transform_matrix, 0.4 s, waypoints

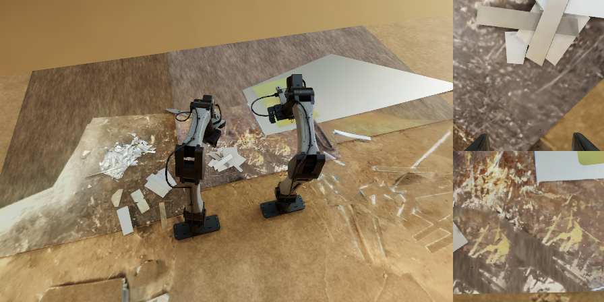R 274 -246 310, 47 -1 -88, 0 -100 1, 98. L 297 68 193, 5 -10 -99, -73 -68 3, 45. Camera -450 184 1130, 58 -15 -80, -24 -97 0
right matrix: 0.882 0.003 0.471 0.274 0.008 -1.000 -0.008 -0.246 0.471 0.011 -0.882 0.310; gripper: 0.098
left matrix: 0.681 -0.730 0.050 0.297 -0.724 -0.682 -0.103 0.068 0.110 0.034 -0.993 0.193; gripper: 0.045

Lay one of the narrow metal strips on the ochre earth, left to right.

left matrix: 0.353 -0.935 -0.020 0.309 -0.936 -0.353 0.004 0.015 -0.011 0.018 -1.000 0.133
